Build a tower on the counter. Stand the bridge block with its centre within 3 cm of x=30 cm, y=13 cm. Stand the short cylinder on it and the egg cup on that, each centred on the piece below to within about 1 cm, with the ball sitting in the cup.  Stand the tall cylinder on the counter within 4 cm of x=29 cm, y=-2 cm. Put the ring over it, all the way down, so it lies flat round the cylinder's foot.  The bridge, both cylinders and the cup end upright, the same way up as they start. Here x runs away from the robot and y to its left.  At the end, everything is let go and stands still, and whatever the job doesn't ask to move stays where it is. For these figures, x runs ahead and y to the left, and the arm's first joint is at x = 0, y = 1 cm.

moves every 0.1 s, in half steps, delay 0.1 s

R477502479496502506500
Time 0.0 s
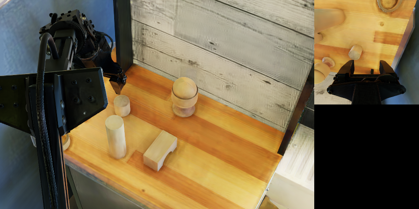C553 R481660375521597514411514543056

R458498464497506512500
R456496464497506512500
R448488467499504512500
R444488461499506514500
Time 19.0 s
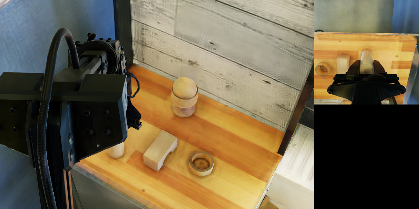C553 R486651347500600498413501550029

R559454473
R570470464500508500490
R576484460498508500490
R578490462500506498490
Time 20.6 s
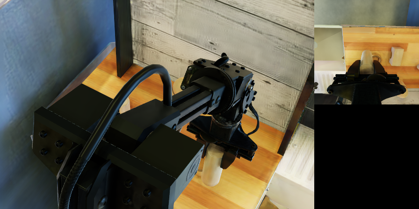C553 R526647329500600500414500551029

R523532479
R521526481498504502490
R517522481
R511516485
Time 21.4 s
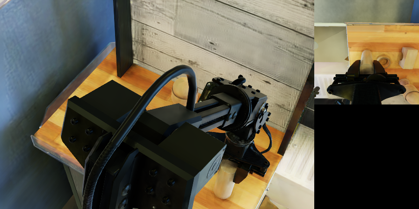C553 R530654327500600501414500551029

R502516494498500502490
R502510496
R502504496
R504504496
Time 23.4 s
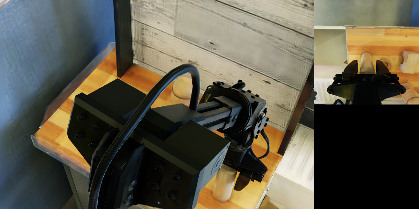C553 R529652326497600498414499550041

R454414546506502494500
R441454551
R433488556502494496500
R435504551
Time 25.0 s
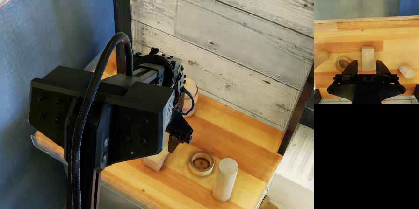C553 R506660345499600499417500556041

R496510502
R496512502
R496510502
R496504502
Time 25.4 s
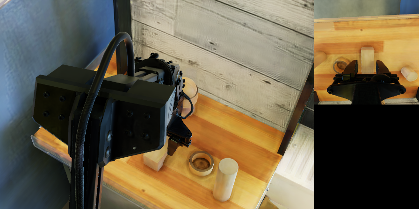C553 R505663345500600499417500556041

hold
R498498502
R498496502
R498496502
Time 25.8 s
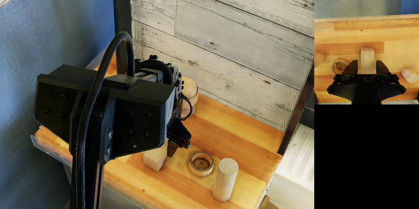C553 R505663345500600499417500556041

R498496502
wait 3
R500496502
hold
hold
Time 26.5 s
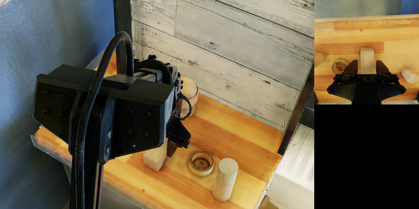C553 R505663345500600499417501555041

hold
R496508502
R496518500502500502500
R494522500
R494522496
R496516496498498502500
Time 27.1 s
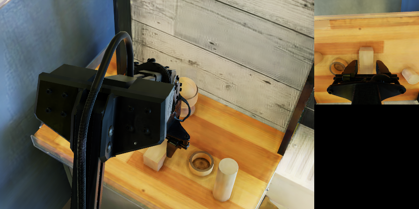C553 R505666346501600501417500555041

R496514496
R498518496
R496520496
R496514496
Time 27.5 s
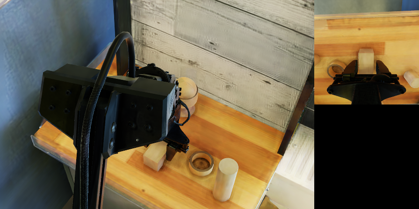C553 R505669346501600501417501555041

R496508496
R498504498
R498502498
R498502498
R496502498
R496502498
R496502498
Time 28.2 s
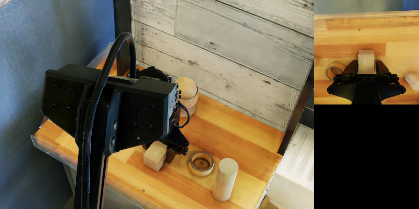C553 R505669346501600501417501555041

R498502498
R498502498
hold
hold
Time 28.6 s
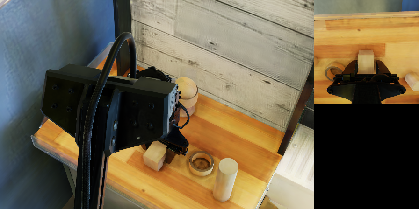C553 R505670346500600500417500555041

R498500498500500500460
R500500498500500500460
R500500500500500500472
R500500500500500500472
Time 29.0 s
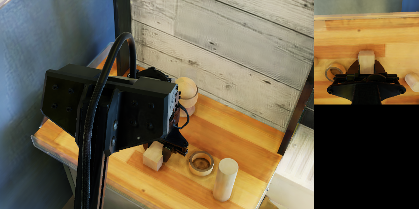C553 R505670346500600500416500555029

R500500500500500500472
R500474500500504500490
R500450498500510498490
R488456499504522498490
R478470499508530498490
R468490494504530498490
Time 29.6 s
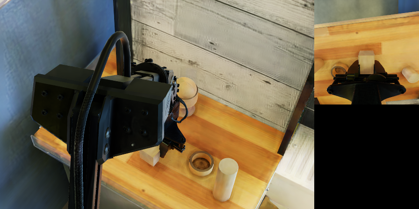C553 R502664344500600500425500566029

R466496492504530498490
R478496495502516498490
R488504499500508500490
R494514498500512500490
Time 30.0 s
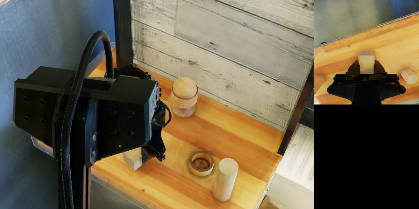C553 R497664342500600500436500577029

R496516498500514498490
R494516494498510498490
R496514498
R498514500
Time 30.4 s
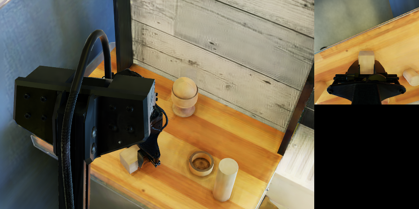C553 R496667342500600499441501581029

R500514502
R500516500500502500490
R502510502
R502502502
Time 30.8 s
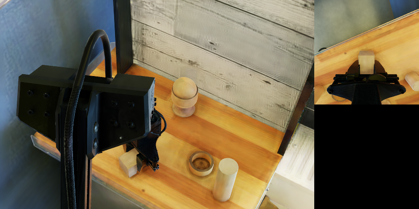C553 R496670342500600499441501581029

R504502502
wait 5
R502500500502500500528
R500498500500500500528
R504460504500500500523
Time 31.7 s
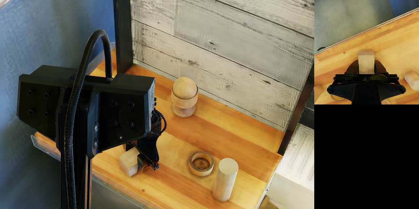C553 R496670342500600500441500581051

R507420510502502500505
R512426509509510488500
R514450505513518475500
R522472501511518471500
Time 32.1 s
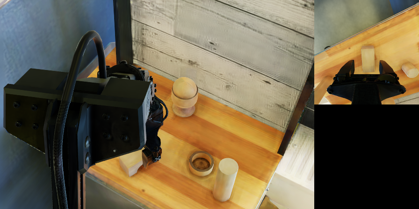C553 R499660342508600501449503586055

R522480501511518471500
R530492494505520472500
R531500488501520472500
R532500492503520472500
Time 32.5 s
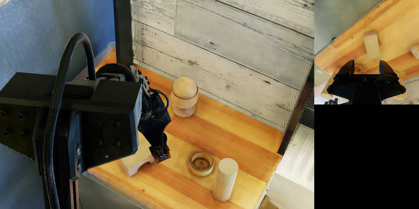C553 R505658342530595504466507594055

R532498494503520472500
R532494498505522472500
R534492504506522470500
R534494504506520470500
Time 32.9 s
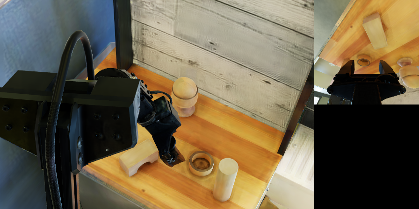C553 R513658340549587499485510598055

R534498500506522470500
R534500498507522472500
R530502500505518474500
R522502501503514482500
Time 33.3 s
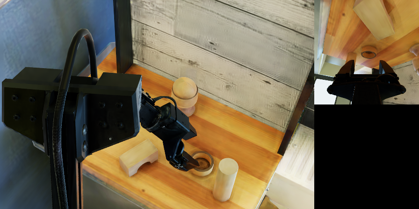C553 R519659339565576493502507600055

R516504503503512484500
R514504503503512482500
R512506501503510484500
R510504503503508486500
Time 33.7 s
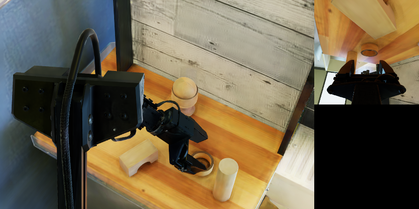C553 R522661339572569489512504599055

R506504506503508486500
R504508506503508486500
R502506506503506488500
R500500504502502492500
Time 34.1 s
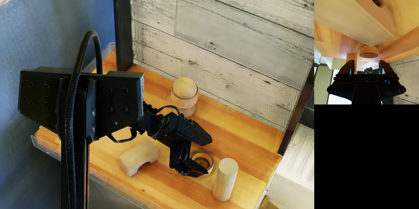C553 R523664339576563485518501598055

R500494506
R500490506
R500492506
R500490508
R502490506
R502490506
R500490506
R500490506
R502490506
R502490506
R500490506
R502492506
R500500508
R501508510502498498500
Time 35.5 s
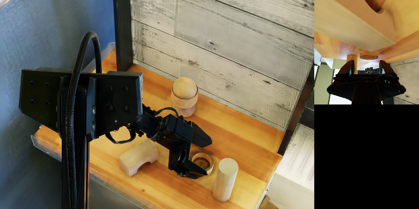C553 R523664339577562485518501598055

R501510510
R501508510504498498500
R499508512
R499508514504496500500
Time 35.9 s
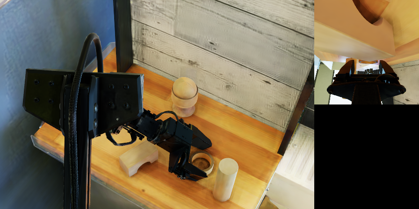C553 R524667339577562485518501598055

R499508512
R501502510
R501496510
R500494508
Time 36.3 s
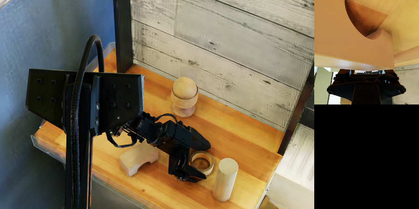C553 R523669340577562486517501598055

R499494510
R501494510
R501492510
R500492508
R500492508
R500494508
R500492508
R500494508
R500492508
R500494508
R500492508
R500492508504498498460
R500494508504498498460
R498494508502498500460
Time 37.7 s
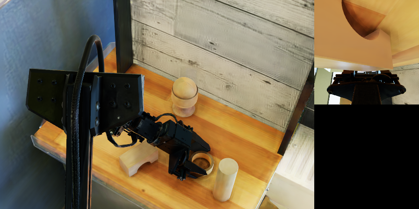C553 R523669340577562486517500599040

R498494506502498500461
R498494506502498500461
R500492508502498498461
R500464496498502498490
R501434484496504498490
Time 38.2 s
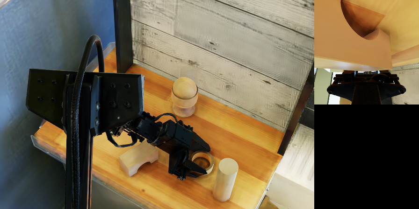C553 R524668340577562486517501599040

R506402494502506498490
R508384504506506500490
R512392491509512512490
R515404473507518524490
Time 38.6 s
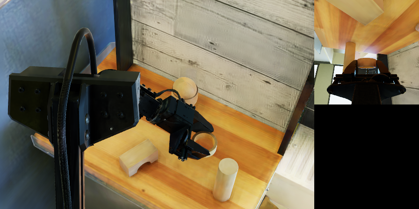C553 R522650340574565485519501598040

R532426460509518526490
R544446454513516521490
R540462458511514515490
R534480464507514512490
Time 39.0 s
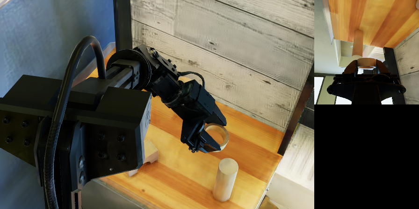C553 R527640333561577482528500596040

R528496466505512512490
R524504469503510510490
R521500473502508508490
R517500479502506506490
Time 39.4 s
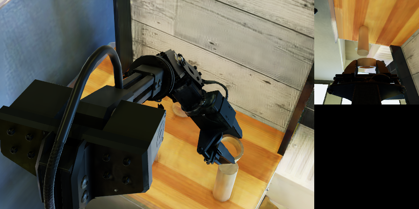C553 R531642328555581480533501595040

R515498483502506506490
R509496488
R508500492
R506506494502502500490
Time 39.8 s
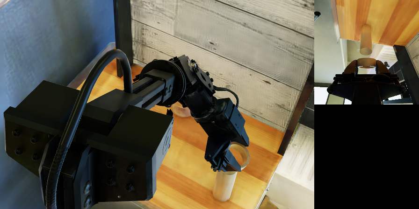C553 R533642327552583480534501594040

R508508494502504500490
R508506494
R506502494
R504498496
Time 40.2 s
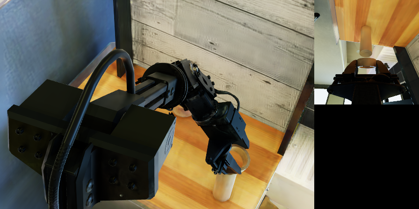C553 R533644327551584480535501594040

R504498496
R504498496
R504496496
R504496496
R504496496
R504496496
R504496496
R504496498
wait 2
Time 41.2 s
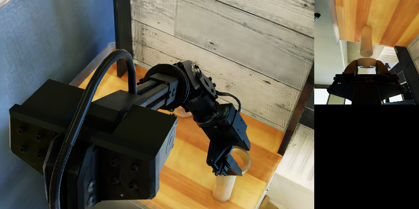C553 R533644326551584480535501594040

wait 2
R496506504502498500490
R490514509502496500490
R488516507
R490516507
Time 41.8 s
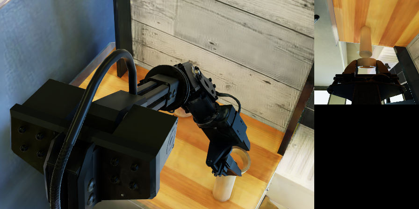C553 R533645326551584481537499593040

R490514503
R488510501496500500490
R484508501
R482506503496500502490
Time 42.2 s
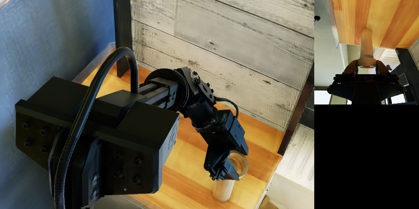C553 R532647326551584480538499593040

R488504503496498496490
R494504504493496488490
R494508504491494484490
R492510504491494484490
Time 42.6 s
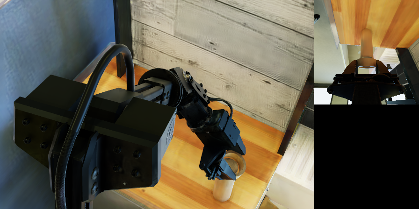C553 R532648326556580478538499592040

R490510503489496485490
R492510502489496485490
R492508502493496490490
R492504502496496496490
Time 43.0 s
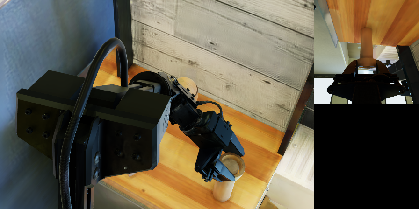C553 R531649327563574475538500593040

R494500502
R496500502
R494502502
R496502502
R496500502
R496500502
R496500502
R496500502
R496500502
hold
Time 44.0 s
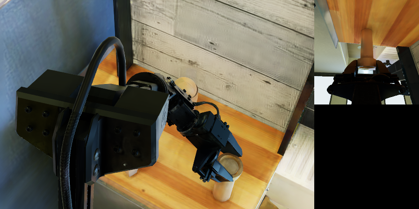C553 R531649327563573475537500593040

hold
hold
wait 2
R500504500498498492490
R500510500493498486490
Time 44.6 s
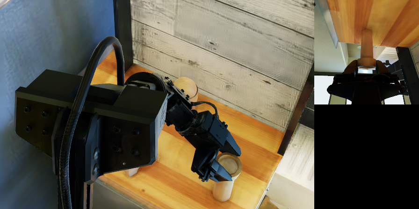C553 R531649327566571475536500593040

R496514500491496484490
R498514502493496484490
R494524504496494492490
R494534504498494498490
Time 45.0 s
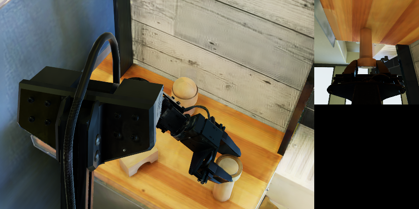C553 R531652327573563473534500594040

R496548502500494500490
R496554502500494502490
R498538498
R498532498498496504490
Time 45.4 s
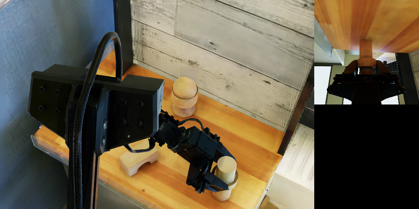C553 R531660327574562475532501595040

R498532500500494502490
R498530500
R498528498
R498518500500498502490
